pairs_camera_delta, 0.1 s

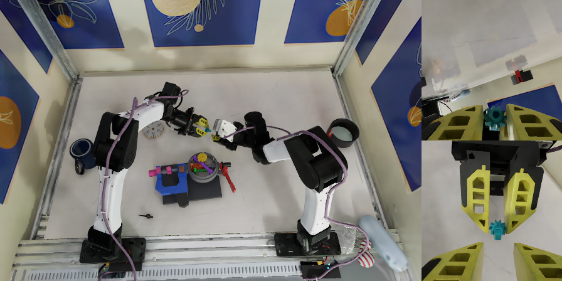R 17 -30 1055, -80 -19 57, 30 -95 10, 23. L -17 -39 1080, 84 35 42, 28 -94 21, 17. Camera 977, -1 -51 -86

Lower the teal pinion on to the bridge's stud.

R: position x=-5 y=-4 z=+1 rotation rx=+1.4 ry=+0.1 rz=+1.2 grip=+1 | L: grip=-17
